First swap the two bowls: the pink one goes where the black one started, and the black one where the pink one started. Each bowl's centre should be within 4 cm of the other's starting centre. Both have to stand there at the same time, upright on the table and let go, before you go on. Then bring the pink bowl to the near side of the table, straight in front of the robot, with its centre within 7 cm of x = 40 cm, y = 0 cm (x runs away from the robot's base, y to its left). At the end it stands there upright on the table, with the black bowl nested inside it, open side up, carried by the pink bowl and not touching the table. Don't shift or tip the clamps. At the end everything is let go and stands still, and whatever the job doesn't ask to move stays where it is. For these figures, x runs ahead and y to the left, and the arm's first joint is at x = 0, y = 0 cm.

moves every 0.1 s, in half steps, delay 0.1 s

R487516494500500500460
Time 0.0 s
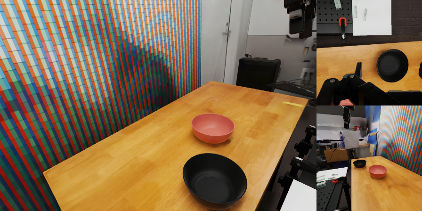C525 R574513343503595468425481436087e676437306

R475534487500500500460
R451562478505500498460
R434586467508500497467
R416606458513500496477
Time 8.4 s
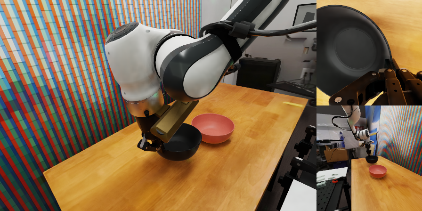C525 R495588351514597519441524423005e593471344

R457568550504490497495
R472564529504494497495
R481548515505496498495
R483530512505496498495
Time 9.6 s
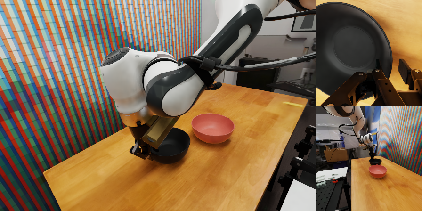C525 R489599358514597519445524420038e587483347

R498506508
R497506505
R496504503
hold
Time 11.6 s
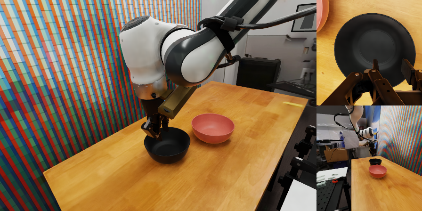C525 R501585367511598517445520419042e599466350

R684496539487500509500
R673492531489500508500
R647488520494500508500
R623486513496500507500
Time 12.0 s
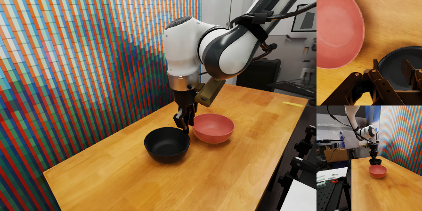C525 R524587377510599511445514418042e613454353

R585484500497502505500
R555484489497502505500
R531484487497502505500
R519486485497500505500
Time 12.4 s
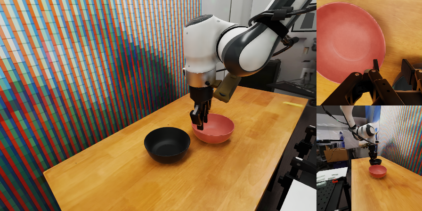C525 R535587379509599510445514418042e619449352

R515488488497500505500
R513490487497502505500
R513490491
R512492495
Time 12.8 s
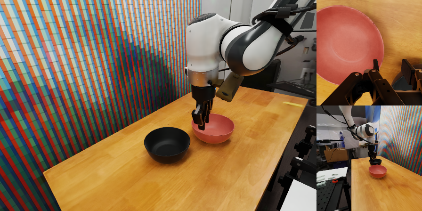C525 R535586378508599509444512418042e620448351

R508494497
hold
hold
R496504500
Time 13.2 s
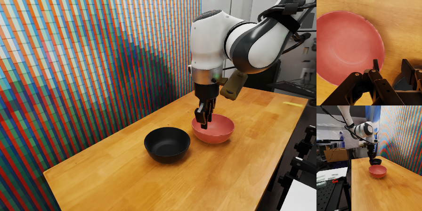C525 R537585377507599509444512418042e622446350

R495504502
R495504502
R495504502
R495504502
R495504502
R495504502
R495504502
R495530506
R495558511
R496582516
R497596519
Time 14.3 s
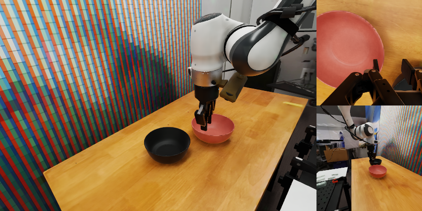C525 R537588378507599508444511418042e621448351

R495576515
R491554509504502500460
R488532505504502500460
R488514505506502501461
